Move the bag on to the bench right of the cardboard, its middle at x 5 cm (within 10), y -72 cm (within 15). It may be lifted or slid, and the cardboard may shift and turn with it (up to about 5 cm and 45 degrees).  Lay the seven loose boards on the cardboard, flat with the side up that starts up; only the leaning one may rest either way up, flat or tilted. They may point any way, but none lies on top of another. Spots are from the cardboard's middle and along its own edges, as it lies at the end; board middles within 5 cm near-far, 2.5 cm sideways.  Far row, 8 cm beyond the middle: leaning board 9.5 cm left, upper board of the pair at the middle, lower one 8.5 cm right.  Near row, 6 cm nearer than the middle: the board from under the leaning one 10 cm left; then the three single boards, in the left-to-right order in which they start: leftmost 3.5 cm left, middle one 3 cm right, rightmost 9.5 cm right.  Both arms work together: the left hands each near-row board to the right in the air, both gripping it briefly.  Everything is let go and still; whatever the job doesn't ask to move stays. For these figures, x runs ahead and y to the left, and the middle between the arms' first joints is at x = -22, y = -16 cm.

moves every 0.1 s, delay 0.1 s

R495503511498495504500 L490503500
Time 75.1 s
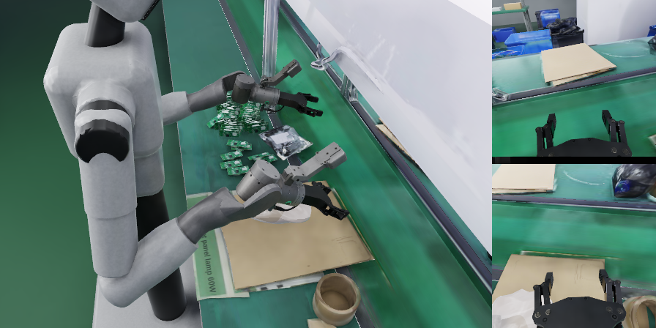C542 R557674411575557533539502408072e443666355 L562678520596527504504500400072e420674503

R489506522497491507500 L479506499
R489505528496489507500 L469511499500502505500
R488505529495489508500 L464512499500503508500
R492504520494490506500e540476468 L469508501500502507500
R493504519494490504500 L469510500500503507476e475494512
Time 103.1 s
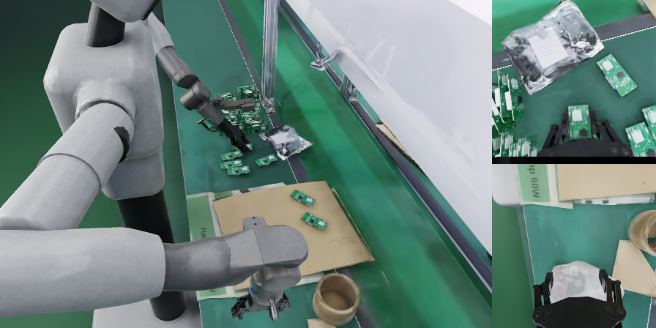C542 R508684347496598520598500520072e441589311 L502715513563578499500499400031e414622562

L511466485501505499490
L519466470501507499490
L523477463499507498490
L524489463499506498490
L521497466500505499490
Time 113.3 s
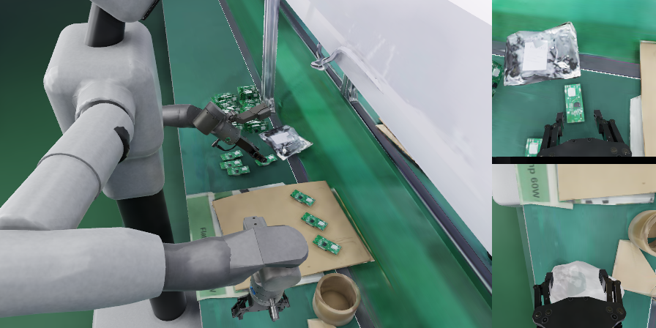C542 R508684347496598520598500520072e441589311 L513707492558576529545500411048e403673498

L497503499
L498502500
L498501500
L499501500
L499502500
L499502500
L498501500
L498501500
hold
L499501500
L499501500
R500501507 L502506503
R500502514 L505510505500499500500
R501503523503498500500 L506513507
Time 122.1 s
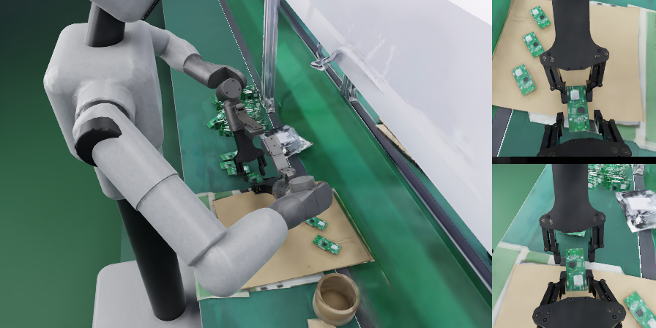C542 R510698452463557573589500545031e492631342 L507699458529576442411500455048e434639553

R504505486500511500490 L496493522501509499500
R501505492500518500490 L497495520501516499500
R495505494500519501490 L499499521501518499500
R494505494500518501490 L500501521501518499500
R494505495500518501490 L500502521501517500494
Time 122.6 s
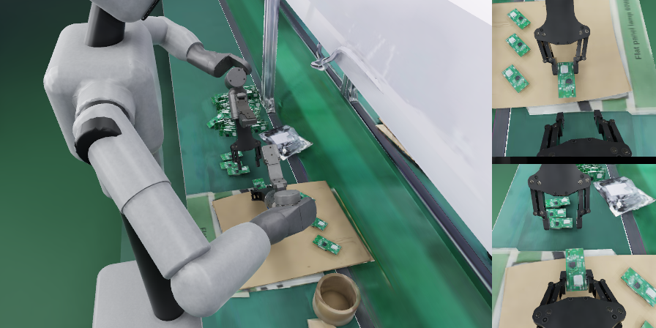C542 R512701448484557580598499521030e484630333 L503697466514576437402500479048e433631557

R494505495500519502490 L501502521501517500494
R493506495500519502490 L501503520500518499500
R493507496500518501490 L501503518500518499500
R492506497500518501490 L501504519501518499500
R493506496500519501490e481507493 L501503518500518499500
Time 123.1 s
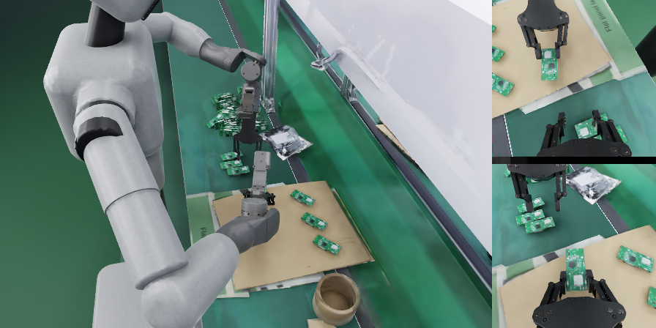C542 R511703446512557581599499486030e475629326 L501698476492576436401500512043e438628557

R492506496500518502490e482509495 L501503518500518500500
R491507497500519502490 L501504518501518500500
R492507497500519501490 L501504518500518499500e523488495
R491507499501518502490 L500504518500518499500e528472497
R491507499501518502490 L501504521502518499500
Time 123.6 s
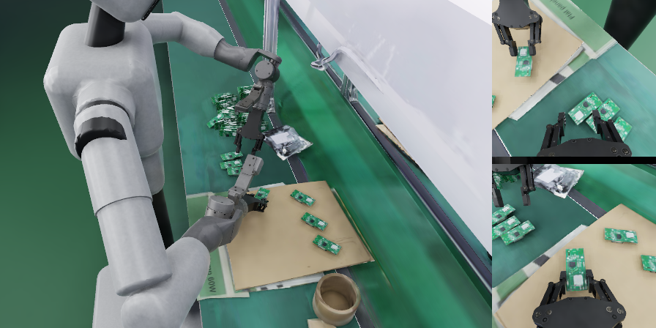C542 R510706443540557572588498452031e467634324 L499700485471575441410500545043e448626554

R491507499501518502490 L501503522502519499500
R491505500501510502490 L500504521502519500500e535465486
R493503502 L501505522502518500500
L501506522502518499500
L500506522502519499500
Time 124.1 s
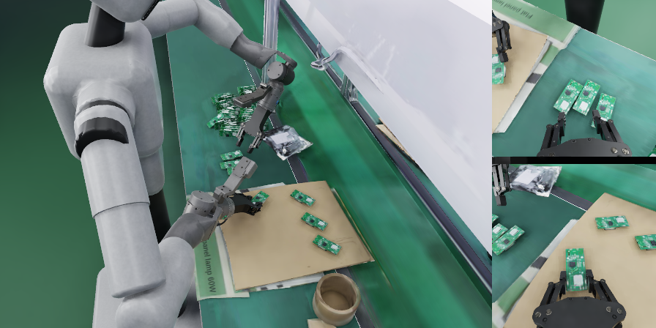C542 R508708443552557563577500436031e464639327 L498702494454575454430501572043e463611549

L500503513502511500500e521481483
L501504512502509500500
L500505514501512499500
L500505511501512499500
L500503507501507500500e510494489
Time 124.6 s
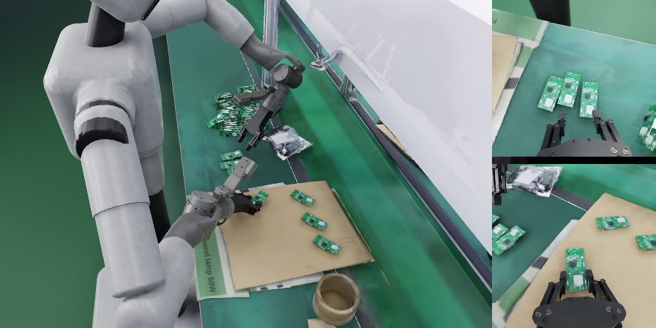C542 R508708443552557564577500437031e464639327 L497704500445576465447501585043e471606542

L501502505501505500500
L501504507501507500500
L500505507500508500500
L500505506500508500500
L499505506501507500500
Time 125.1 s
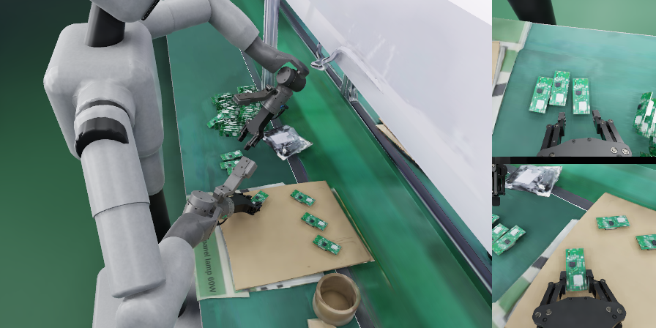C542 R508708443552557564577500437031e464639327 L497705503441576473458500591043e475605537

L500504503501504500500
L500502502
hold
hold
hold
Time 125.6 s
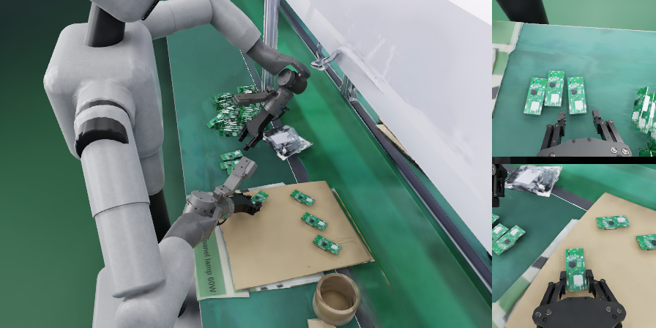C542 R508708443552557564577500437031e464640327 L497707505440576477464500593043e477606535

hold
R500503499 L494505498
R500506498 L489511496
R499507499 L487514495
R499507500 L489515496
R499505501 L493513498
R500503501 L497511499
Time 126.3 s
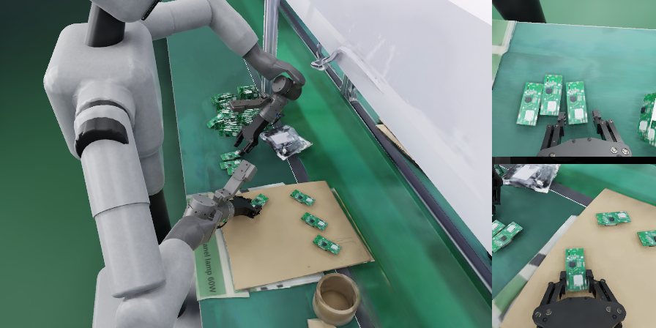C542 R508711443552557563577500436031e463640327 L493712504440577478465500594043e476608536

R500501501500500500518 L500507500
R500500500500500500518 L500504499
R500500500500500499514 L501502498
L501502499
R499494499 L500501499499500499479
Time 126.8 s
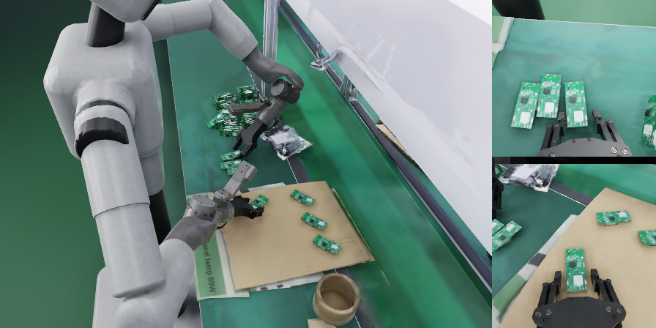C542 R508712443552557563577500436047e463641327 L492715504440576477464499593043e476610536

R498487498 L500500499499500499479
R498485498500495500500 L500500499500500500487
R499485499500491500500 L501500500500500500492
R503486498500489499500 L501500499500500500492
R503486499500488499500 L500500499500500500492
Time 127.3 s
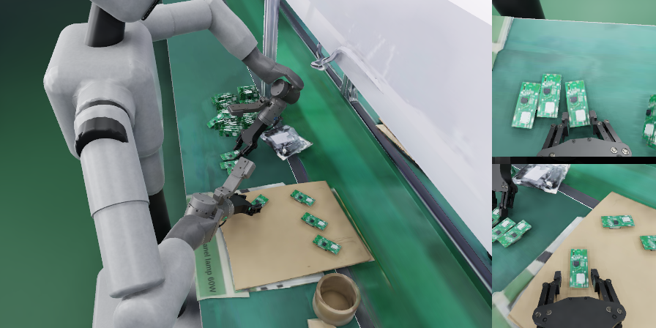C542 R506708442547558566581501442047e464636325 L492715504440577477464500593032e476610536

R504487498500487499500 L500488499500498500490
R504487499500487498500 L500477499500496500490
R506488499500488498500 L506471493500489499490
R505489500500488498500 L508472485500484499490
R506489500499487498500 L511479477500482500490
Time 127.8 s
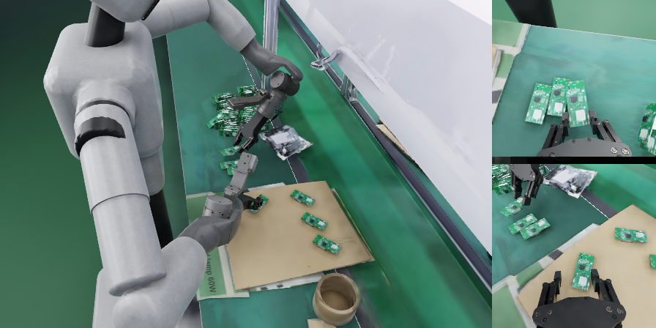C542 R504702443528557577593502464047e467628321 L493707501443576470454500589032e474604539

R506489501499487498500 L513486472500481500490
R508492501500493498500 L513492469500482500490
R507496499 L513494468500482499490
R503498499 L514495467500482499490e494502507
R503498500 L514495467500481500490e493505507
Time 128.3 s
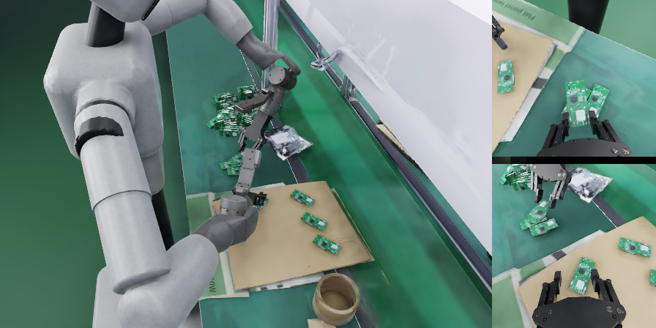C542 R505699443518558580597501477047e469626321 L500702486456577454427500568032e472600542

R502498500 L513496465499481500490
R502498500 L511497467499482500490
R502498501 L506497481499490500490
R502498500 L506497484500492500490
R502498500 L509497481500489500490
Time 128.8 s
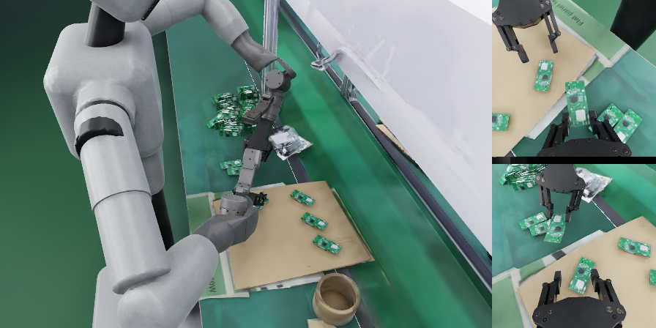C542 R505699443518558580597501477047e469626321 L505701472470576443411500546032e470601544

R502498500 L508497480500490499490e496506504
R502498500 L505497487500493499490e496506504
R502498500 L503498489499494500490
R502498500 L504499490500494500490
L504499491500495500490
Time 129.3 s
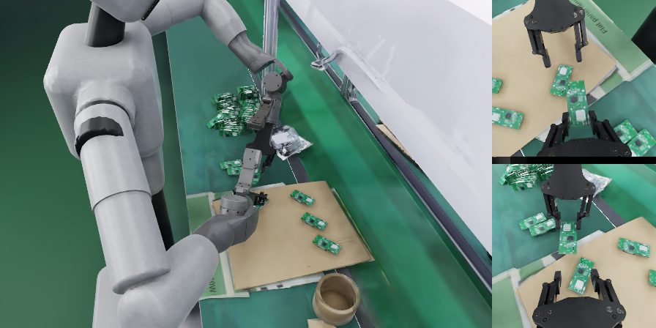C542 R506699443518557580597501477047e469626321 L509700464480577439405500532032e469602545

L502499492500496500490
L502499492500496500490
L502499491499496500490
L503499492499496500490
L502499494
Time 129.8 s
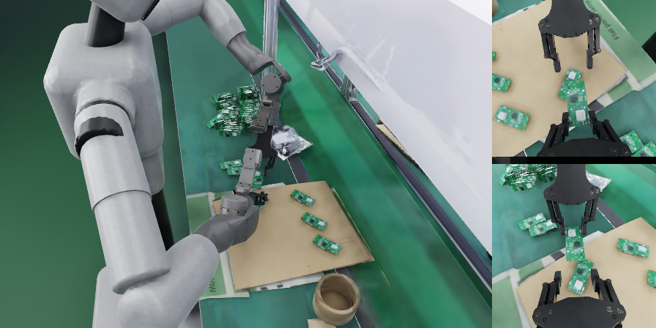C542 R506699443518557580597500477047e469626321 L510699461485576437403500524032e469602545

L500499497
hold
hold
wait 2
R502500507
R505500514500498500500
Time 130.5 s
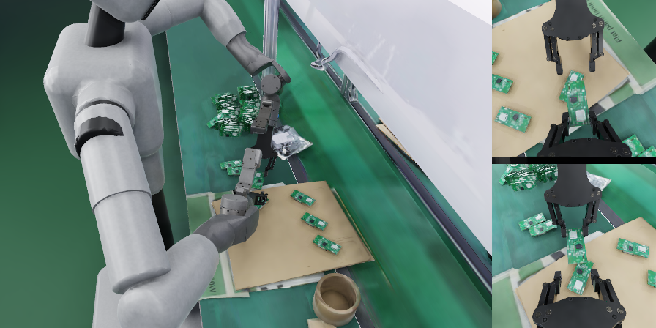C542 R506699443518557580597500477047e470626322 L510699460485576437403500523032e469602544

R507499519500497500500
R508499520499497499500
R506500517
R504500513
R502501507
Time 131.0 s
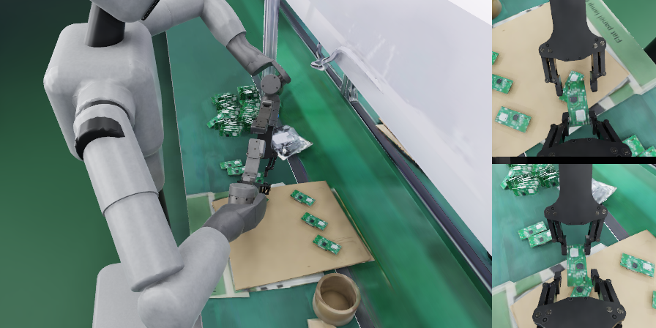C542 R508698452515558580598500482047e474631326 L510699459485576437403500523031e469603544

R501501504
R501501501
hold
R501501500500501501474
R501501500500501501474
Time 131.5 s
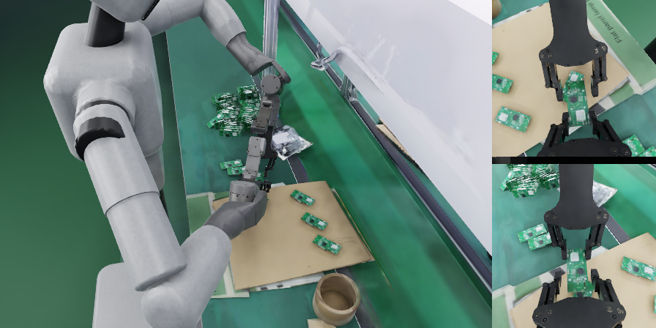C542 R509698453515558580598499481043e474633327 L510699460485576437403500523031e469603544

R500502500500500500483
R499502500500500500492
R499502500500500501492
R499502500500500501492
R499502500
R499502500
L500500500500500500518
L500500500500500500518
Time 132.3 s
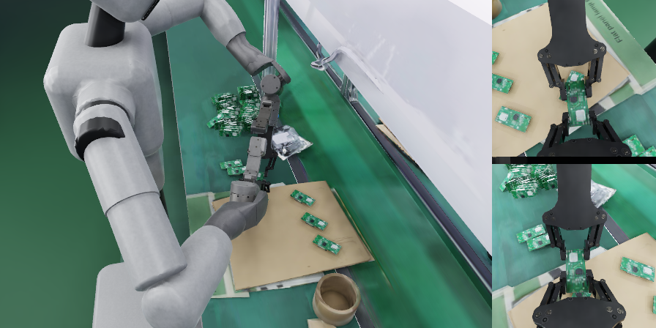C542 R509698453516557580598500481031e474633327 L511699460486576437403500523033e469603545

L501500500500500500513
L501500501
R498501490500501500490 L501496509500498500500
R497502480500502500490 L501492517500496500500
R499505471499509500490 L499493518500489500500
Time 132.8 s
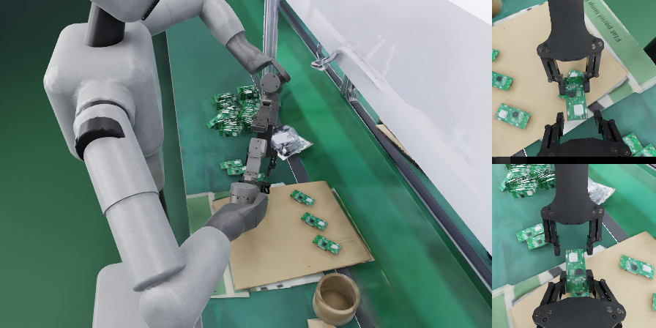C542 R509698451516557580598500480031e473631326 L511698462486576437402500521048e467602546

R501506469499515500490 L497497514499483500500
R500508469500517501490 L492499512499481500500
R502508469500517501490 L490500511499481500500
R502511469500518501490 L489501509499481500500
R502513470500518501490 L488502509499481501500
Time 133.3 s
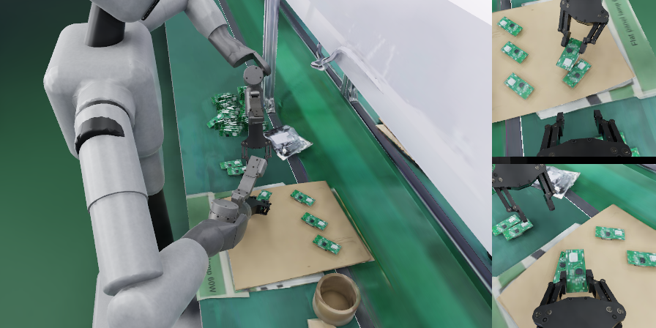C542 R512701437536557574590499457031e466625320 L509697468505576435400501494048e455601555

R498518479500515501490 L486503508498481501500e466510515
R498520487500513501490 L486503508498481500500e466512514
R497513495500507501490 L486503506498480500500
R497505499 L487503506499481501500
L486503506499481501500
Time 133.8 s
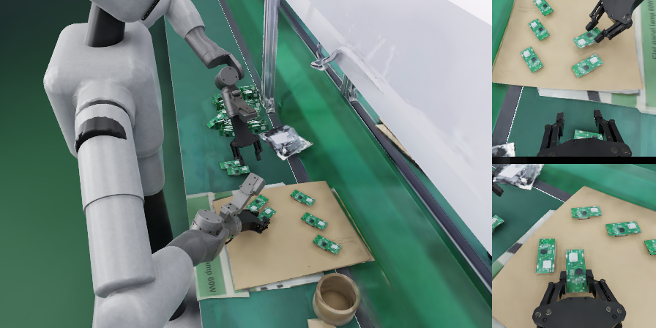C542 R513708428552557563577500436031e462627319 L504698473530574440410501456048e438605562

L486504506499481500500
L484505506499481500500
L484505506498481501500
L484504506498481501500
L485505506499481500500
